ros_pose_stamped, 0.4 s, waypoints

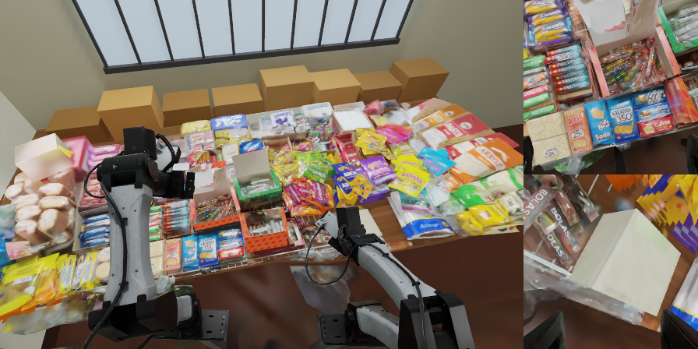R 277 -245 169, 55 -21 -81, 60 -58 55, 62. L 277 282 416, 49 0 -87, 0 -100 0, 98. Camera -122 31 971, 63 2 -78, 3 -100 0
right_pose: {position: {x: 0.2765, y: -0.2450, z: 0.1686}, orientation: {x: 0.863, y: 0.400, z: 0.216, w: 0.220}}
right_gripper: {position: 0.0623}
left_pose: {position: {x: 0.2766, y: 0.2820, z: 0.4161}, orientation: {x: 0.967, y: -0.002, z: 0.255, w: 0.001}}
left_gripper: {position: 0.0982}

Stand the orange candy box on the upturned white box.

right_pose: {position: {x: 0.2800, y: -0.1532, z: 0.2157}, orientation: {x: 0.960, y: 0.179, z: 0.196, w: 0.084}}
right_gripper: {position: 0.0477}
left_pose: {position: {x: 0.2767, y: 0.2820, z: 0.4163}, orientation: {x: 0.967, y: -0.002, z: 0.256, w: 0.001}}
